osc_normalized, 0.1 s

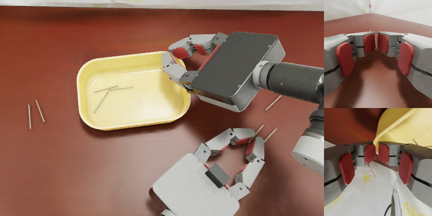R 634 52 58, 47 52 -71, -74 67 0, 9. L 439 -124 35, 60 -74 -30, -77 -63 0, 11. Camera 313 112 769, 27 -5 -96, -6 -100 3

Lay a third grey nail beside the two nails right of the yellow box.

[0.000, 0.000, 0.000, 0.000, 0.000, 0.000, 0.82, 0.004, -0.017, -0.018, 0.017, 0.007, -0.004, 0.81]
